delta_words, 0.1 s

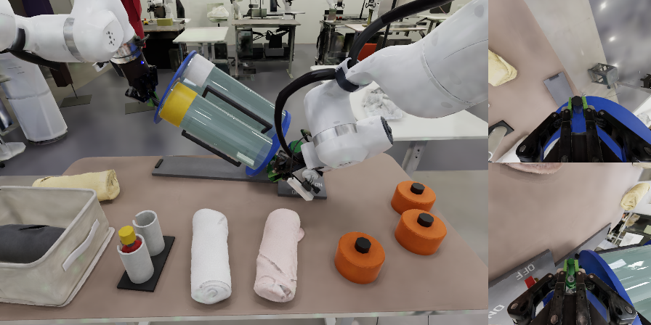R 84 506 662, -65 65 38, -68 -73 7, 16. L -296 319 820, 9 92 38, 36 -39 85, 23. Camera 568, -1 57 82, 100 2 0

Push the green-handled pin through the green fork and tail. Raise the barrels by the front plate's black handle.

R right 1 away 8 tipaway 0 close 16 L right 0 tipaway 0 close 23
